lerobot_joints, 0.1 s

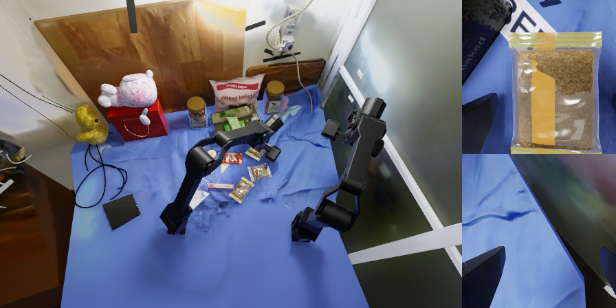R joints -25 79 74 -58 0 0, 293 -371 206, 41 -20 -89, -44 -90 0, 69. L joints -44 122 87 -39 -9 -10, 350 -71 25, 31 -7 -95, -52 -85 -10, 86. Camera -192 17 963, 47 3 -88, 6 -100 0
{"right_j1.pos": -25.3, "right_j2.pos": 78.5, "right_j3.pos": 74.0, "right_j4.pos": -58.5, "right_j5.pos": 0.4, "right_j6.pos": 0.3, "right_grip.pos": 80, "left_j1.pos": -44.0, "left_j2.pos": 122.2, "left_j3.pos": 87.1, "left_j4.pos": -38.8, "left_j5.pos": -9.2, "left_j6.pos": -10.4, "left_grip.pos": 100}

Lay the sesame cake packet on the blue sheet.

{"right_j1.pos": -25.3, "right_j2.pos": 78.5, "right_j3.pos": 74.0, "right_j4.pos": -58.5, "right_j5.pos": 0.4, "right_j6.pos": 0.3, "right_grip.pos": 80, "left_j1.pos": -44.0, "left_j2.pos": 122.8, "left_j3.pos": 87.1, "left_j4.pos": -38.5, "left_j5.pos": -9.6, "left_j6.pos": -10.9, "left_grip.pos": 100}
